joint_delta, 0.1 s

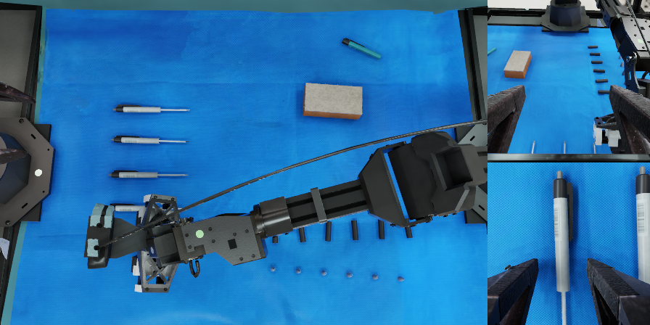R joints 14 56 -45 -10 49 20, -132 193 15, 1 50 -86, 100 -4 -1, 37. L joints 1 -89 68 -3 25 1, -5 286 289, -2 -100 -6, -100 1 4, 63. Camera -167 20 769, 24 -1 -97, 0 -100 1

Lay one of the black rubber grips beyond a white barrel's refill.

R501494508500496501501
